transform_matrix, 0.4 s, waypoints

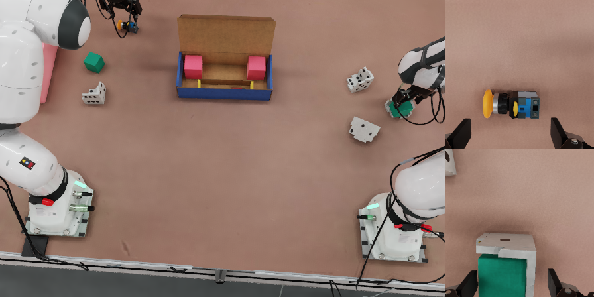R 395 -615 52, -2 0 -100, 31 -95 0, 80. L 681 431 67, -1 -1 -100, -13 -99 1, 87. Camera -302 3 1166, 39 1 -92, 7 -100 2
right matrix: 0.950 0.312 -0.019 0.395 0.312 -0.950 -0.003 -0.615 -0.019 -0.003 -1.000 0.052; gripper: 0.080
left matrix: 0.991 -0.130 -0.010 0.681 -0.130 -0.991 -0.013 0.431 -0.008 0.014 -1.000 0.067; gripper: 0.087

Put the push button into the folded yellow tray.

right matrix: 0.726 0.682 -0.087 0.428 0.683 -0.703 0.195 -0.589 0.072 -0.201 -0.977 0.125
left matrix: 0.992 -0.126 0.003 0.688 -0.126 -0.992 -0.002 0.434 0.004 0.002 -1.000 0.021
